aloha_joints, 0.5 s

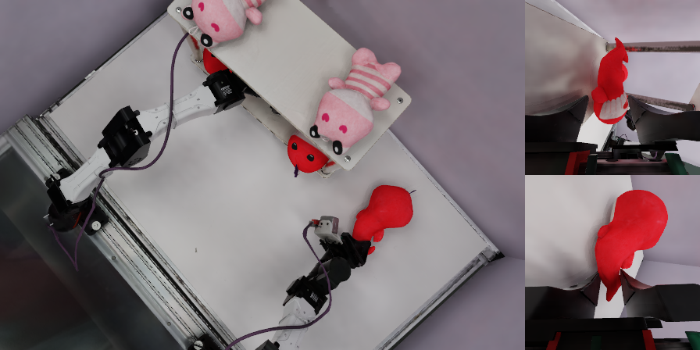R joints 5 116 56 30 1 -65, 516 -298 44, 86 6 -51, 49 -38 79, 38. L joints -10 150 127 -3 40 -64, 621 55 128, 56 -76 -33, 7 -35 93, 83. Camera 394 -41 1191, 4 5 -100, 75 -66 0
[-0.180, 2.612, 2.212, -0.048, 0.703, -1.122, 0.99, 0.079, 2.029, 0.979, 0.525, 0.012, -1.136, 0.45]

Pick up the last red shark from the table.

[-0.175, 2.567, 2.208, -0.065, 0.711, -1.098, 1.00, 0.073, 2.027, 0.975, 0.532, 0.007, -1.135, 0.00]
